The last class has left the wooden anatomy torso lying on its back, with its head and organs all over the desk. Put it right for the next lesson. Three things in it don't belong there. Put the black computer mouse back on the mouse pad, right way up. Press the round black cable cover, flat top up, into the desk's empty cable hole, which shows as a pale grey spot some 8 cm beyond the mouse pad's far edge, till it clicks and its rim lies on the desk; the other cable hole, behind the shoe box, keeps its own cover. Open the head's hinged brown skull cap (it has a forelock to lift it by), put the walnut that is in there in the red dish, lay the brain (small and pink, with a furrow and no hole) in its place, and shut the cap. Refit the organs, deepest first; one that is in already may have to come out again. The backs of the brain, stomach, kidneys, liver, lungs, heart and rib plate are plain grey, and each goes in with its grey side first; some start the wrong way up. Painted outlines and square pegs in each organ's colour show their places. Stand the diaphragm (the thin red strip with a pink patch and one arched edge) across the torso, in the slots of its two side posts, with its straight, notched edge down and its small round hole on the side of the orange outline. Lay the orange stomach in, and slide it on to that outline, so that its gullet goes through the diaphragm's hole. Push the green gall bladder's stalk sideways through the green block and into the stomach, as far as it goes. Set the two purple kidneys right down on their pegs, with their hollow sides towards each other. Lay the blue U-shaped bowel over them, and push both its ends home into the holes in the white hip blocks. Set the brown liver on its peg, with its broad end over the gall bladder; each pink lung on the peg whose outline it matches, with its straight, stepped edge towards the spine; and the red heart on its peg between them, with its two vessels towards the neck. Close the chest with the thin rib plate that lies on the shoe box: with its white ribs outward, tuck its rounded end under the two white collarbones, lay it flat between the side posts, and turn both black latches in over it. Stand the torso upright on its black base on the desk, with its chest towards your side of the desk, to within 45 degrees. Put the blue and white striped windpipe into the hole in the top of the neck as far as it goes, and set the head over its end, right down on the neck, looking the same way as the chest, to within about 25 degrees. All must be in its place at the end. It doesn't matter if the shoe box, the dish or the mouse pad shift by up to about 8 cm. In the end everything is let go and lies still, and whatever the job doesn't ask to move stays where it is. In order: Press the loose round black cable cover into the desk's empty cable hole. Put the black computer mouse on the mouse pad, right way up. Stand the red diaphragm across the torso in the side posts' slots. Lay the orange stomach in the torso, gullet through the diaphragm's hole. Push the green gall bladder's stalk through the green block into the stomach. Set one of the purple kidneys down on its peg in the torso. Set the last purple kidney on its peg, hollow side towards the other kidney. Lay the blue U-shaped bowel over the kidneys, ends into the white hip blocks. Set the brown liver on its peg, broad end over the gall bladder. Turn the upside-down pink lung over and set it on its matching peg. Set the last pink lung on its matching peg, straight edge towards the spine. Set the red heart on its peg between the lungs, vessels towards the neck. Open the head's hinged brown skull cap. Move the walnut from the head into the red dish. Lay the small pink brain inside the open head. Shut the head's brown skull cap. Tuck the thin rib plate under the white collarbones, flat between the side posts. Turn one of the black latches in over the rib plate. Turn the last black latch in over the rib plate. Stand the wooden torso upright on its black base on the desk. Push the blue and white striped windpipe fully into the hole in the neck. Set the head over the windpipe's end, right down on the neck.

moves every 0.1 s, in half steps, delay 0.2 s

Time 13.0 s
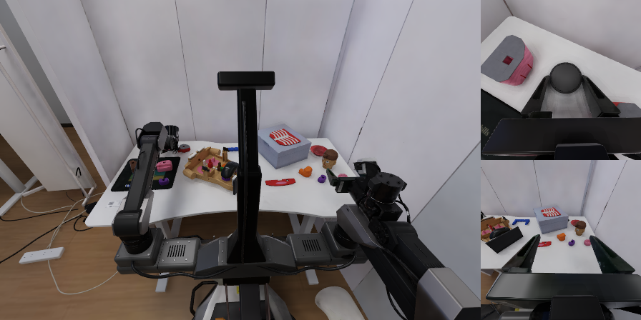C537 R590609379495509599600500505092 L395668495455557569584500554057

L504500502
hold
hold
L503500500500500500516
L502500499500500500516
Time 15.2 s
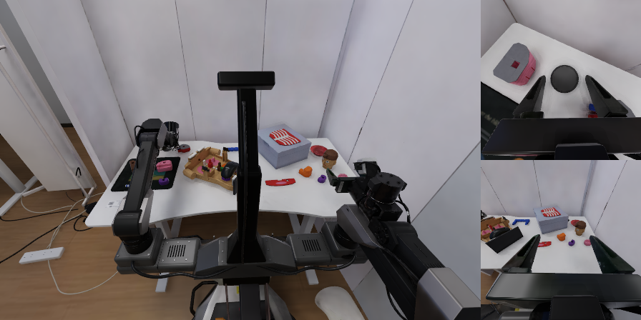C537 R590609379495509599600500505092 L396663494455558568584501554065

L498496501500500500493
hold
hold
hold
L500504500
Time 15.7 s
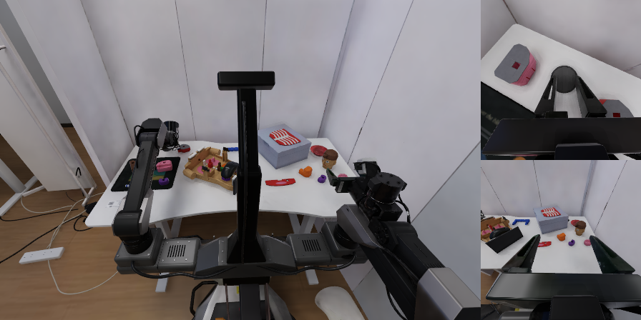C537 R590609379495509599600500505092 L396663495455558568584501554032

L500510500
L499518498
L500520497
L499524496
L499524496
L499524496
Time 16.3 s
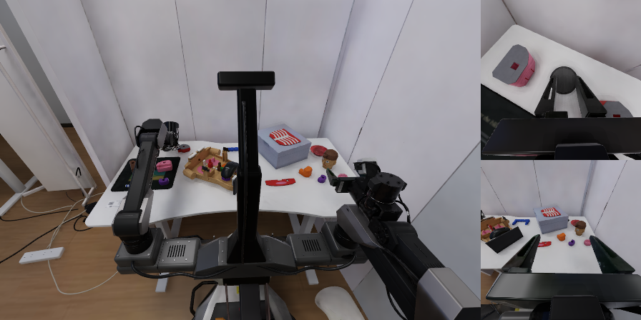C537 R590609379495509599600500505092 L396663495455557569584501554032

L499526496
L500526497
L500520497
L500520497
L500522497
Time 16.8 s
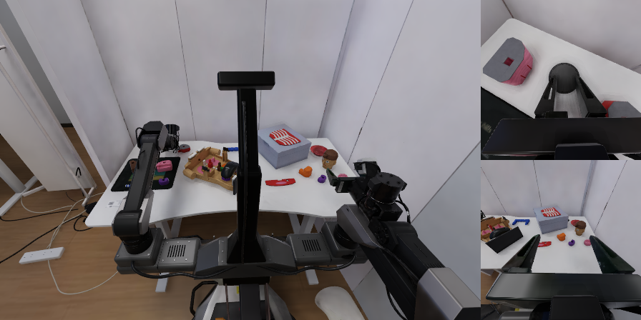C537 R590609379495509599600500505092 L396667495455557569584501554032

L500526497
L500530494
L501534492
L502534493
L501530492
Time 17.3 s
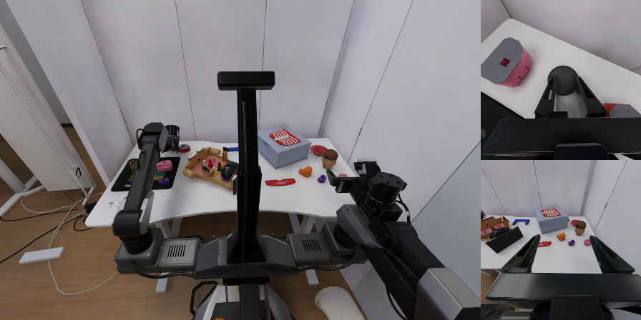C537 R590609379495509599600500505092 L396668496455556570584500554032

L502528490
L502528490494500500500
L501528489494500500500
L501528489493500498500
L502528487492500499500
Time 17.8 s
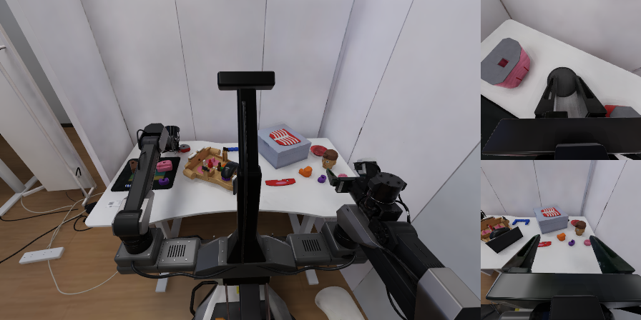C537 R590609379495509599600500505092 L396668497455554571584499554032

L502526487493500498500
L501526489493500498500
L501524489493500498500
L502524490494500500500
L502524490494500500500
L501524489493500498500
L501524489493500498500
L502500487492500499500
L501476486492500499500
L504452489493500501500
L506428498
L536406498495508504536
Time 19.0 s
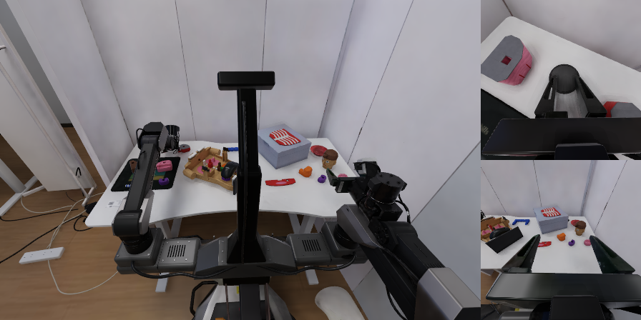C537 R590609379495509599600500505092 L396668494455558568584502554032

L564394495490514506536
L599394488488522505522
L616402481489528502505
L621408474490530501500
L621418466489530499500
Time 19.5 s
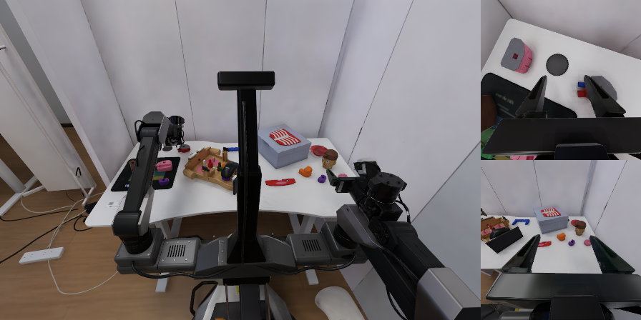C537 R590609379495509599600500505092 L408657488460569560589513545067

L620424462489530499500
L619428457490532498500
L614436454495532497500
L607440452495530497500
L604446449496530495500
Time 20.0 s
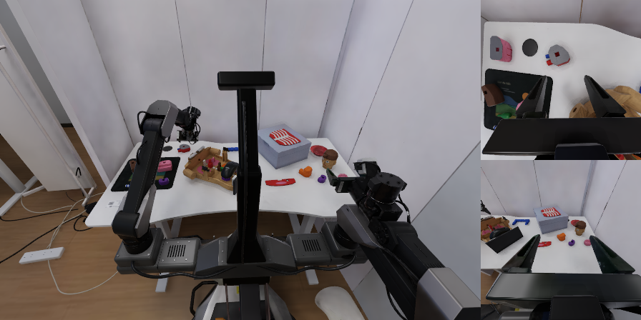C537 R590609379495509599600500505092 L435646476475579556597518519068

L604448449498530494500
L605452441496532493500
L608452435496534493500
L608456432499534490500
L610460431501534489500
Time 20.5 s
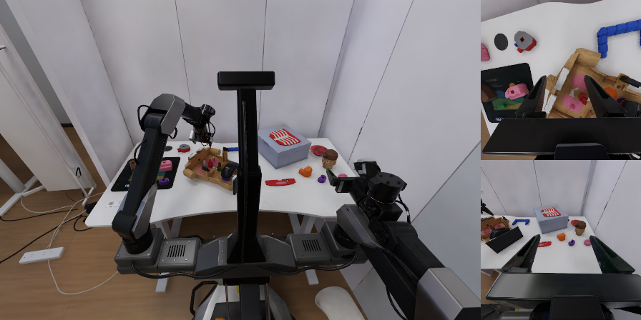C537 R590609379495509599600500505092 L458641461491585551598515492068

L609470427502534487500
L609478427502536485500
L593490433504532486500
L579498445505524485500
L558508460505518488500
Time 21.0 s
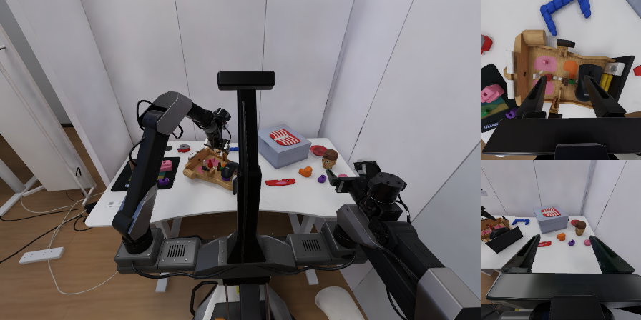C537 R590609379495509599600500505092 L482639443512588546593506464068

L540514473505512490500
L524514487506506492500
L516512494506504492500
L510506502506502495500
L504504507
